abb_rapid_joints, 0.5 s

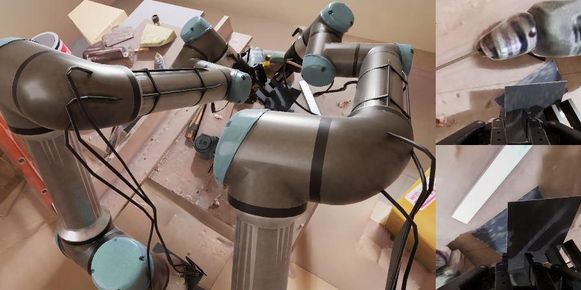R joints 105 -42 68 -119 -54 -67, 670 257 59, -13 58 -81, -98 6 20, 26. L joints 91 -65 109 -144 -116 95, 600 259 57, 16 -43 -89, 98 -6 20, 27. Camera 87 -178 858, 32 48 -82, 54 -80 -26
T_ROB_R: MoveAbsJ [105.4,-41.7,68.3,-118.7,-53.8,-66.9], vmax, fine, tool0;
T_ROB_R: g_MoveTo 26.4;
T_ROB_L: MoveAbsJ [91.2,-64.9,108.9,-143.6,-115.7,94.9], vmax, fine, tool0;
T_ROB_L: g_MoveTo 26.6;

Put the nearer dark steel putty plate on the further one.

T_ROB_R: MoveAbsJ [105.7,-38.8,69.4,-122.4,-53.5,-66.8], vmax, fine, tool0;
T_ROB_R: g_MoveTo 25.6;
T_ROB_L: MoveAbsJ [91.3,-61.0,110.1,-149.0,-115.9,95.1], vmax, fine, tool0;
T_ROB_L: g_MoveTo 26.9;
